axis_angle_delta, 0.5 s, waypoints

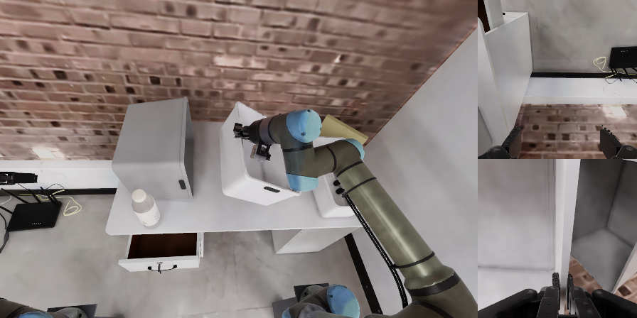R 510 -125 297, 57 36 -74, 0 90 44, 8. L 377 533 228, 49 0 -87, -1 100 -1, 88. Camera 0 -4 850, 58 -16 -80, -9 -99 13

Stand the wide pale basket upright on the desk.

right position: -2.7 -5.5 -13.3; rotation: -1.00 0.02 -0.03 29.7; gripper: 0.0
